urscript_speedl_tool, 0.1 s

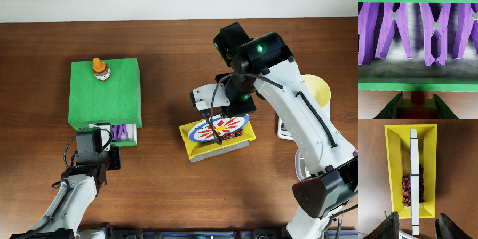R 104 685 285, -17 99 -2, -26 -3 97, 30. L -227 880 229, -4 88 47, 100 1 7, 28. Camera 906, -1 94 35, 100 1 0

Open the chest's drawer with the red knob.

speedl(in_tool([0.000, 0.000, 0.000, 0.00, 0.00, 0.00]), a=5) # right
rq_move(176) # right
speedl(in_tool([-0.098, 0.002, -0.051, 0.00, 0.00, 0.00]), a=5) # left
rq_move(198) # left
